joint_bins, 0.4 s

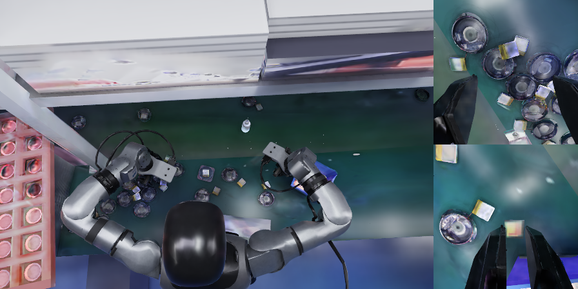R joints -57 -82 49 -9 45 63 49, 257 -239 75, 10 21 -97, 76 -65 -6, 16. L joints -110 78 -106 -15 -24 16 -67, 254 159 102, -6 -12 -99, -91 41 1, 65. Camera 6 -29 1000, 36 -1 -93, -4 -100 0

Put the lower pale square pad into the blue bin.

133 107 136 149 111 100 160 34 128 128 128 128 128 128 128 211
